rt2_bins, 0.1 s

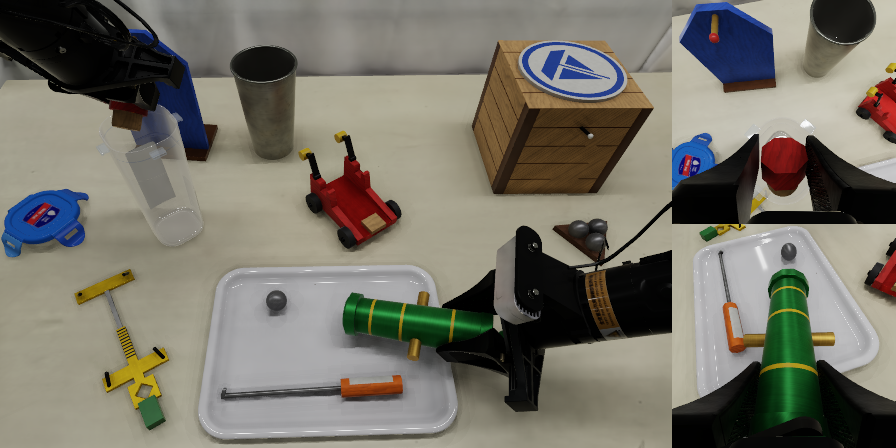R 232 -118 52, 16 71 -69, 97 -25 -4, 42. L 409 211 204, 49 -10 -87, -21 -98 -1, 33. Camera 20 10 484, 63 -1 -78, 1 -100 2

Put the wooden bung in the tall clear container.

0 128 128 128 128 128 129 255 128 128 128 128 128 128 255
